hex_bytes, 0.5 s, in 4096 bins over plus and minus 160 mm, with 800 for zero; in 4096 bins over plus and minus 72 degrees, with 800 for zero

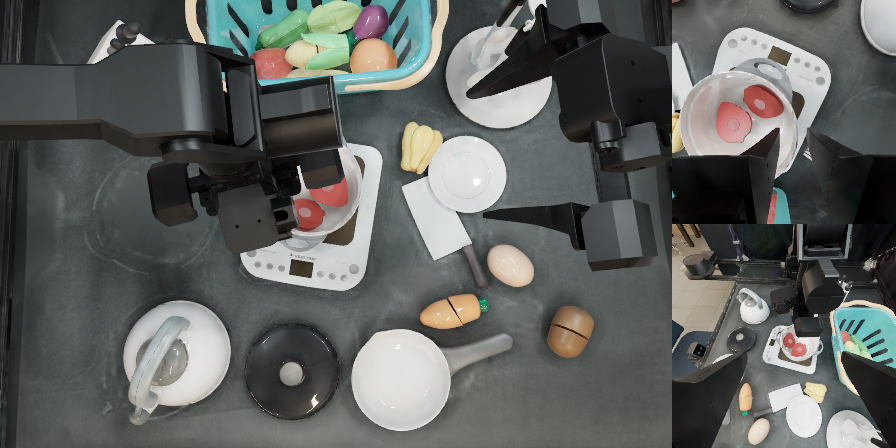R 113 395 102, -76 65 -9, -10 2 100, 86. L -81 609 109, 10 99 -13, -97 7 -24, 25. Camera 706, 0 99 12, 100 0 0

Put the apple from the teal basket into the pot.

8008008008008008000008207F971E800800800B54
